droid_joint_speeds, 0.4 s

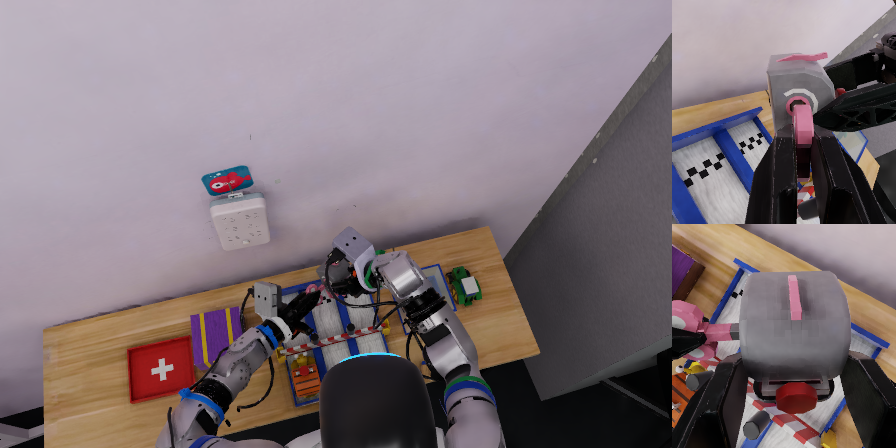R joints -61 -14 23 29 16 73 35, 353 12 144, 23 53 -82, 70 -68 -24, 50. L joints -26 44 -46 9 -83 1 -18, 323 69 153, 69 -69 -23, -44 -65 62, 8. Camera -32 31 1159, 44 -1 -90, -5 -100 -1

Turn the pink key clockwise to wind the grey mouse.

[0.00, 0.00, 0.00, 0.00, 0.00, -0.01, 0.00, 0.90, -0.15, 0.10, -0.34, 0.14, 1.83, -0.73, 0.48, 0.99]
